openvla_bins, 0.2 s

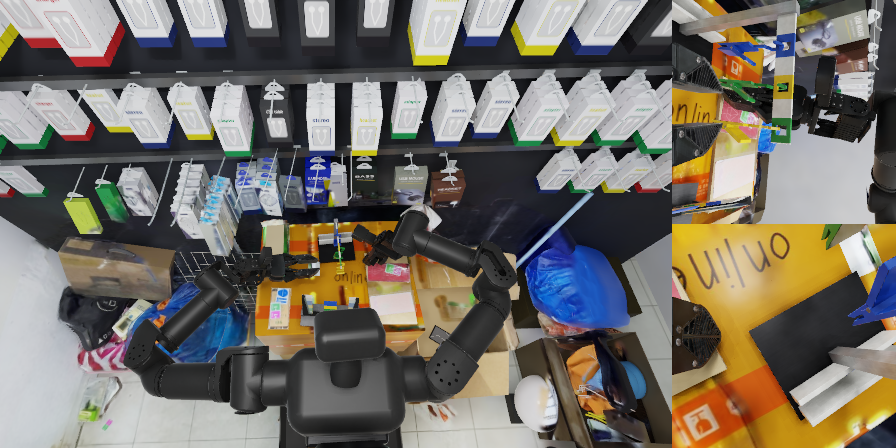R 118 135 1354, -30 34 89, 42 -79 44, 0. L -71 141 1209, 95 -3 32, 19 86 -47, 30. Camera 1275, 0 -48 -88

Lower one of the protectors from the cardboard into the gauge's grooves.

137 132 126 128 128 128 0 128 128 128 128 128 128 73
